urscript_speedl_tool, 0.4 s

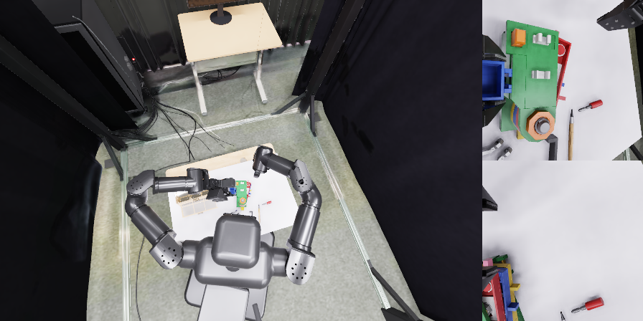R 123 1158 397, -10 98 -19, -25 -21 -95, 56. L -32 1178 280, 61 79 1, 1 0 -100, 39. Camera 1294, 2 92 38, 100 -2 0

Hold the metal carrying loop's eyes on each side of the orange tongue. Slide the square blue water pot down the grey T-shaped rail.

speedl(in_tool([0.000, 0.000, 0.000, 0.00, 0.00, 0.00]), a=5) # right
rq_move(118) # right
speedl(in_tool([0.003, -0.001, 0.007, 0.00, 0.00, 0.00]), a=5) # left
rq_move(255) # left
